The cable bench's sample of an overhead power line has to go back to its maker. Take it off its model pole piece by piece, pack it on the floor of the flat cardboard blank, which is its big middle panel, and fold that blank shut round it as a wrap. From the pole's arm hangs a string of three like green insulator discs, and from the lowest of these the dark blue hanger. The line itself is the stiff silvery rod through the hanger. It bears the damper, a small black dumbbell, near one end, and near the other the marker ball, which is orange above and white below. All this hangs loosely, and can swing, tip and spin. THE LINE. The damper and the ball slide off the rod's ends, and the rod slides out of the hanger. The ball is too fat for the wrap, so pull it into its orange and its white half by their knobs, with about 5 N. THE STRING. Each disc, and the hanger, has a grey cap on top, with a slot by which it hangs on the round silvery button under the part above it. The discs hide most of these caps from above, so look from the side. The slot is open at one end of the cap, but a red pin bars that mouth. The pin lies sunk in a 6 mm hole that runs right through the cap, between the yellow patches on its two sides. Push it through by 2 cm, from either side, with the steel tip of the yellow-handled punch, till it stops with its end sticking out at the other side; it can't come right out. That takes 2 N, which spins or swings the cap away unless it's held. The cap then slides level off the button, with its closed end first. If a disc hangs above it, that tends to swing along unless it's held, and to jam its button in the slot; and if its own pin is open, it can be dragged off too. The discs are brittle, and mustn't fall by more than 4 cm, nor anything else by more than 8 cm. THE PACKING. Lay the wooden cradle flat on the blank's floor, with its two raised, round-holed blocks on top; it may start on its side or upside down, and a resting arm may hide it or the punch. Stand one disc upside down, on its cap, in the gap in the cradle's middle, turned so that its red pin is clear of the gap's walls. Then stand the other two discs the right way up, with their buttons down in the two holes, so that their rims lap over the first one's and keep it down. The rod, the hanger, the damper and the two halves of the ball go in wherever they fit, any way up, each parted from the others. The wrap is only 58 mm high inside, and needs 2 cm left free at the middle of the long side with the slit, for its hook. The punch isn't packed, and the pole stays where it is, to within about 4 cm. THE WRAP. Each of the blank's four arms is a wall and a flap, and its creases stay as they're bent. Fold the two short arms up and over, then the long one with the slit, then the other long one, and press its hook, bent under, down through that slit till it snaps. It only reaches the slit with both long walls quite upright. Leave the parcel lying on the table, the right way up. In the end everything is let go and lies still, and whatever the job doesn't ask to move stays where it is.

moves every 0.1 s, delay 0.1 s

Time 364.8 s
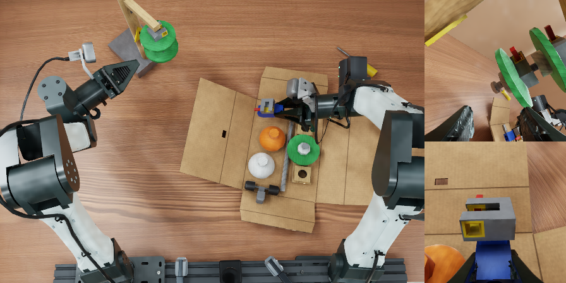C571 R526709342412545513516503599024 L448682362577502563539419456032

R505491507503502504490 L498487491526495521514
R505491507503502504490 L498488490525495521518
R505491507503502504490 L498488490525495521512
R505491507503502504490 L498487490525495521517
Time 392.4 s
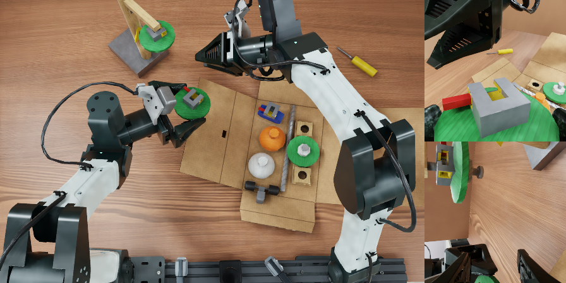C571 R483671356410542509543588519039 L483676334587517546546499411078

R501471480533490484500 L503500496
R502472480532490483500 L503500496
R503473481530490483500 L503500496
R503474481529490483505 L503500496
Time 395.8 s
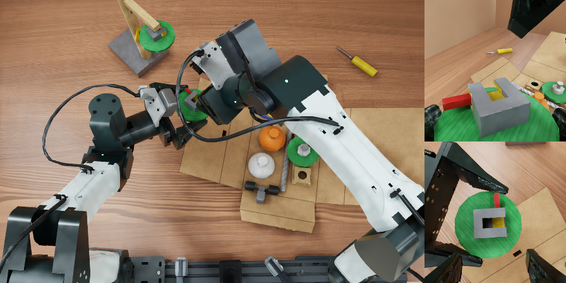C571 R487664330448581528565516575051 L484676333587517546546500411078

R498489498504498502500
R498491498503498502500
R498492498503499502500
R497495499502499501500
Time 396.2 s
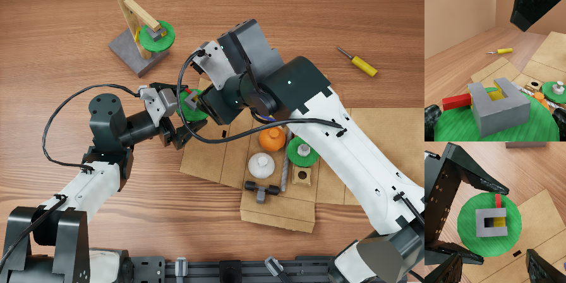C571 R488662330448580529564515575051 L484676333587517546546500411078

R496499500
R496499500
R497500500
R497500499
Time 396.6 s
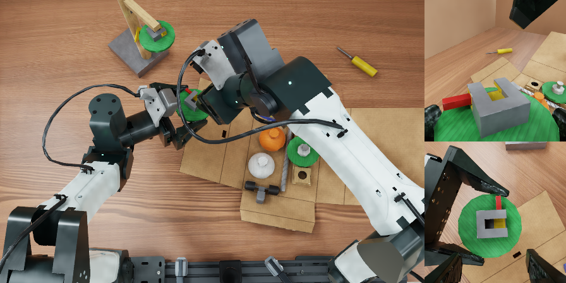C571 R487662330447580529564515575051 L484676333587517546546500411078

R497500499
R497500499
R497500499
R497500499
R497499499
R497499499
R498499499
hold
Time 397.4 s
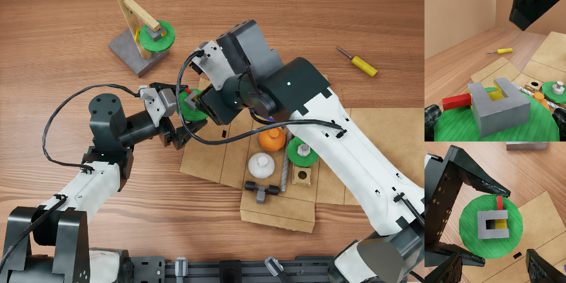C571 R487662330447580529564515575051 L484676333587517546546500411078

hold
hold
R495506503500499501500
R490513506500498502500
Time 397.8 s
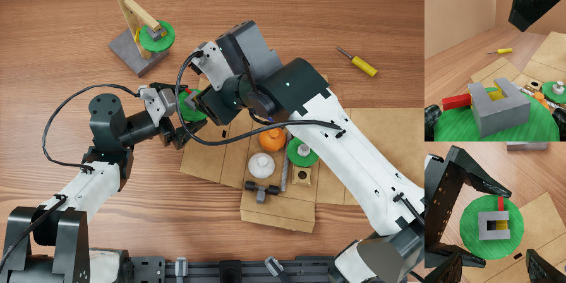C571 R486662330447579530564515576051 L484676333587517546546500411078

R488519506
R487523504
R487524503497498499500
R490521502496499499500
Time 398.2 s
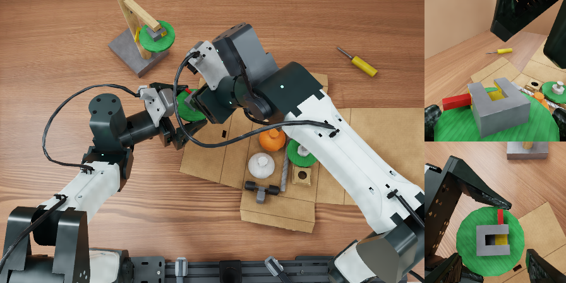C571 R483664332444577532563514577051 L484676333587517546546500411078

R492520502496499499500
R493518503497500499500
R492519503496500499500
R492519503496500499500
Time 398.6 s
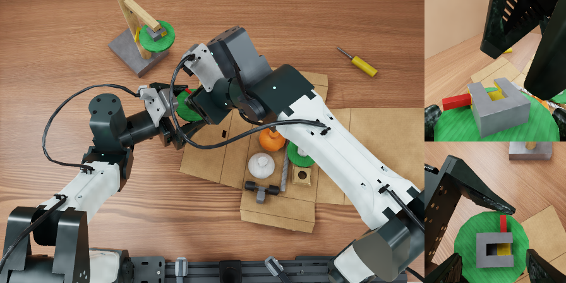C571 R481667333444577531562514577051 L484676333587517546546500411078

R493520504496500499500
R493519503496501499500
R494517502496501498500
R496515501496501498500
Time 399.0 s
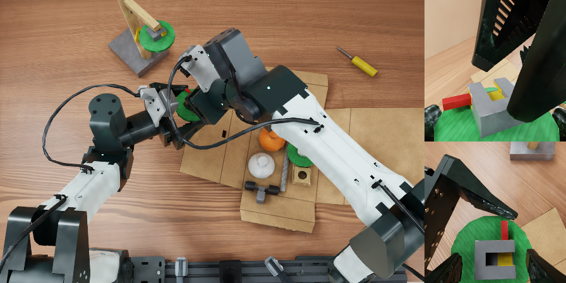C571 R480669334444577531562513578051 L484676333587517546546500411078

R497513502496501499500
R498512502496501499500
R498512502496501499500
R498512502496501499500
R498512502496501499500
R498512502496501499500
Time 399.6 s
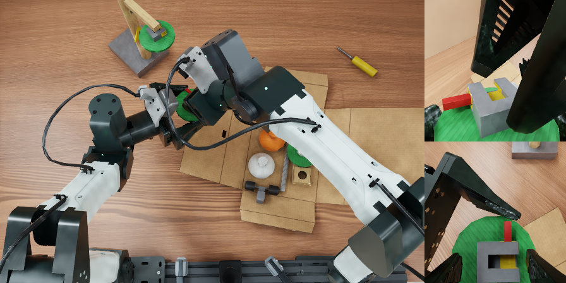C571 R479670333444577530561514578051 L484676333587517546546500411078

R499509502497501499500
R499504501
hold
hold
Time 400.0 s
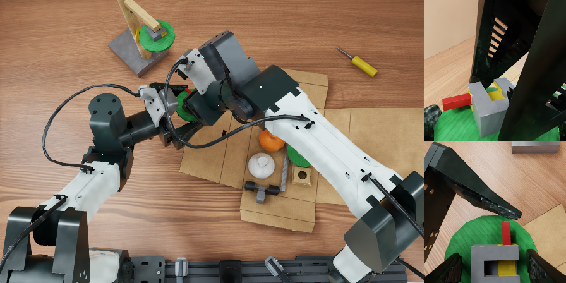C571 R479673334445579529562515577051 L484676333587517546546500411078

hold
R500499500499501501460
R500499500500501501460
R500499500500500501469
R500499500499500501469
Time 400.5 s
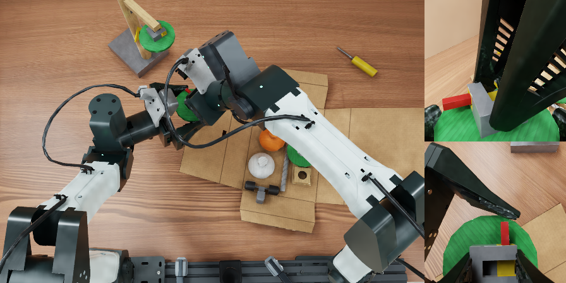C571 R479673334446579529562515577033 L484676333587517546546500411078

R500499500499500501469
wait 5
R499499499
R498499499
R498498499
R498499499
R499498499
R499498499
hold
R499499499
R499498499 L500500500500500500518
R499498499 L500499500500500500518
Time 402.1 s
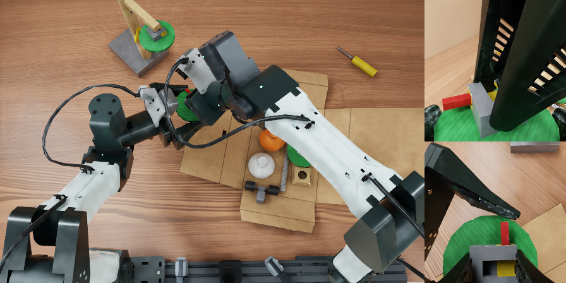C571 R479673334446579529562515577033 L484676333587517546546500411078

R499498499 L500500500500500500516
R500498501
R501498502
R501498502
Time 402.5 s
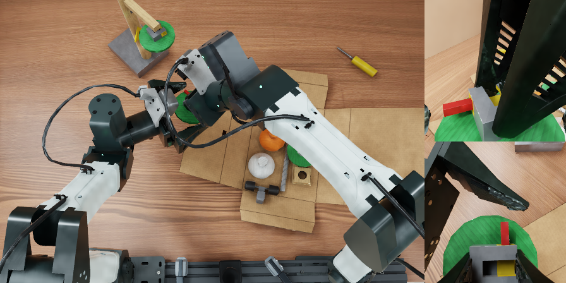C571 R478673333444578527562517577033 L484676333587517546546500411094

R501498502
R501498502
R501498502
R501498502
R501498502 L494496497
R501498502 L488491494
R501498502 L482489490
R501498502 L476489488
R501498502 L475492486
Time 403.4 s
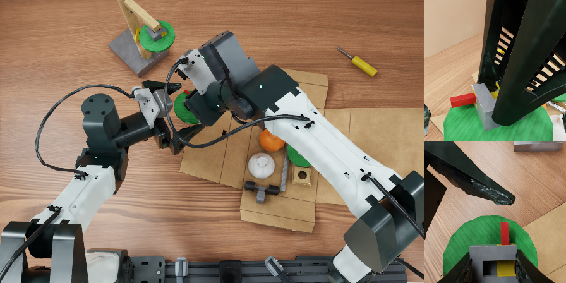C571 R479673333444579527562517577033 L481674331587518546547499412094

R500498502 L476494484
R513502495502501499490 L479495484502503500500
R527505490502503498490 L482495485502503500500
R539508483502504497490 L484495487503504499500
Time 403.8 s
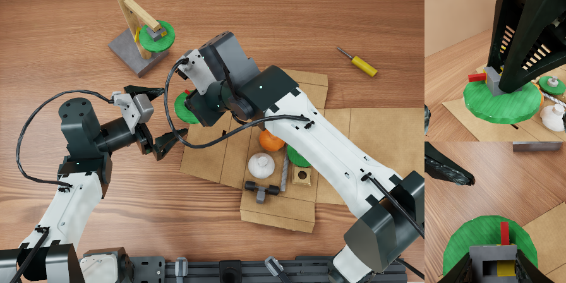C571 R480675333446579528562516576033 L472672327586519548549498413094

R533501488504503498490 L489495490503503499500
R533499488505503499490 L495496493503503499500
R535503486505503498490 L498497495502503499500
R543509482503503496490 L498499497
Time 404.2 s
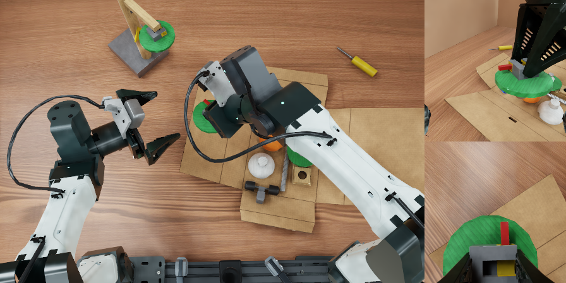C571 R488676329448580530566515574033 L469671325586518547548499412094

R532504488504502497490 L498500498
R532505488504502498490 L497500498
R535508485503502497490 L497500498
R542511482503503497490 L497500499
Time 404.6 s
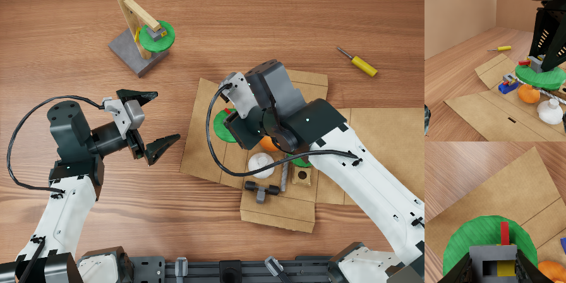C571 R501679324452581534569511571033 L470671325587517546547500412094

R532506486503502497490 L498500499
R532508485503502497490 L497500499
R535511483502502496490 L497500499
R542514480502503496490 L497500499
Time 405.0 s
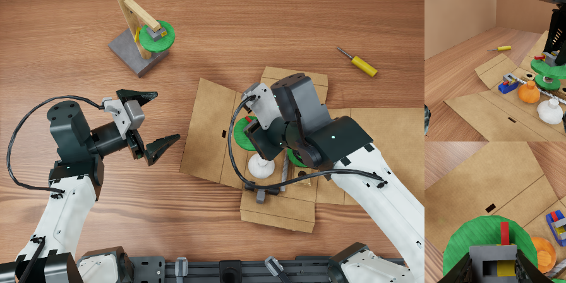C571 R512681320455581537573508568033 L469671325587517546547500412094

R531510484503502497490 L497500499
R531511484502501497490 L497500499
R534514482501501496490
R540515479501502496490
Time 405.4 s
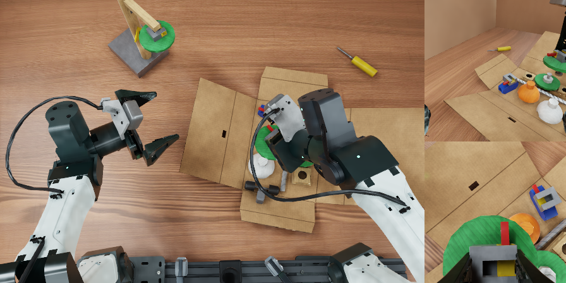C571 R523683316460582541576505564033 L469671325587517546547500412094

R528511483502500497490
R526513483502499497490
R527517482501499498490
R529519480500499498490
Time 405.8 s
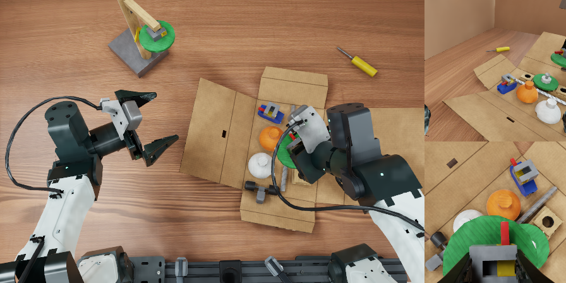C571 R534686312465582545580501560033 L469671324588516545546500411094

R520515484500498498490
R509518488500496499490
R502521491500496500490
R500522493500497501490
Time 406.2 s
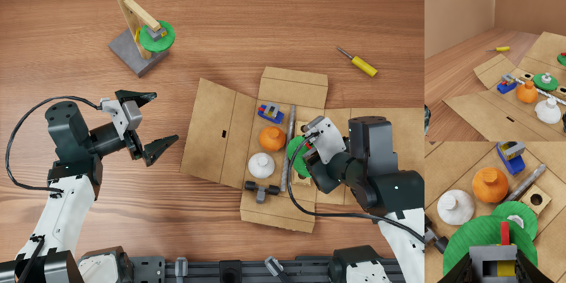C571 R542690308468583545581499559033 L469671324588517545546499411094

R500519494
R500516494
R500514494
R499513495
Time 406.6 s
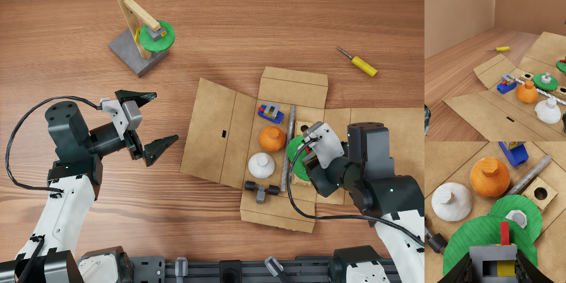C571 R542695307468583545580499559033 L469671324588517545546499411095

R499514495
R499514495
R499511495
R499508495
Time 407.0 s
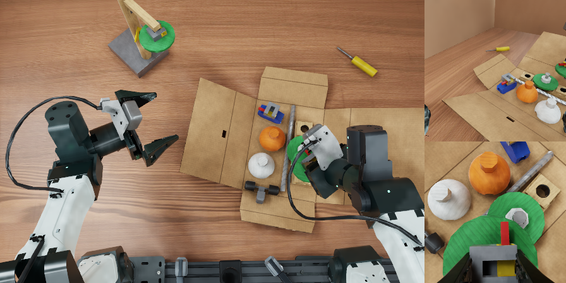C571 R542697307468583545580499560033 L469671324588517545546499411095

R499506496
R498506496
R498506495
R498506495
R498506495
R498506495
R498506495
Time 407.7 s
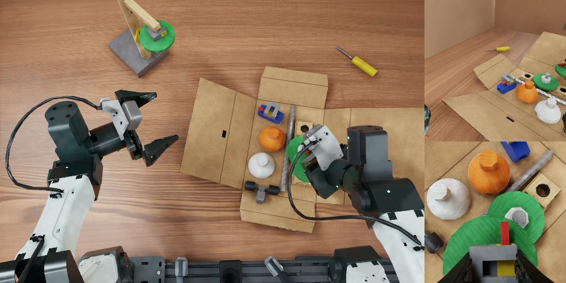C571 R543698307468583545580499560033 L469671324588517545546499411095

R498504497
R499503498
R499503497
R499503497
R499503497
R499503498
R499504498
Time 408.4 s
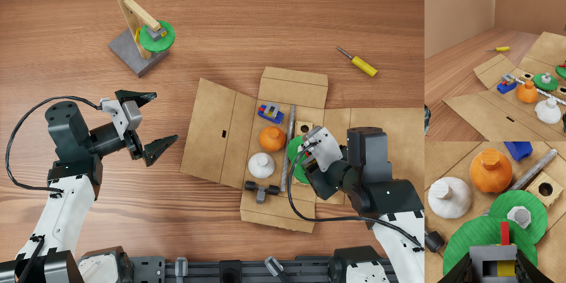C571 R542698307467583545580499560033 L469671324588517545546499411095

R499503498
R499503498
R499502498
R499502498
R499502498
R499502498
R499502498
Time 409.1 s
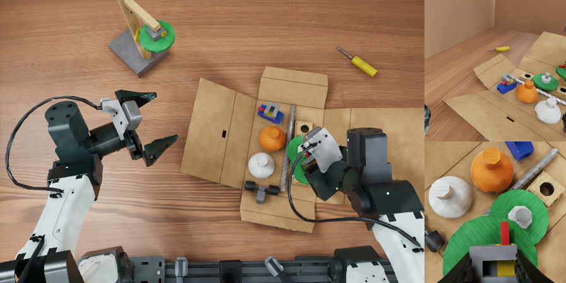C571 R542698307467583545580499560033 L469671324588517545546499411095

hold
hold
hold
hold
